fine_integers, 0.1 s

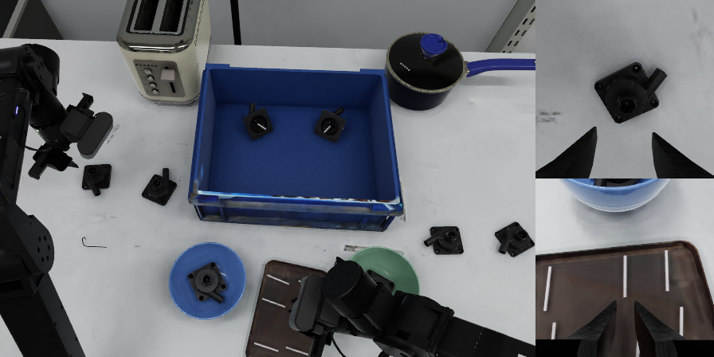R 166 -13 34, 20 60 -78, 95 -31 0, 15. L 422 393 86, 2 0 -100, -93 36 -1, 39. Camera 41 32 776, 44 1 -90, 3 -100 0
16618,-1263,3431,-21363,-15507,-7627,1463,42198,39341,8557,-17668,25784,-89,3854

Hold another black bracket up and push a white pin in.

16617,-1265,3428,-21367,-15510,-7617,1439,42215,39301,8467,-17672,25789,-122,3766
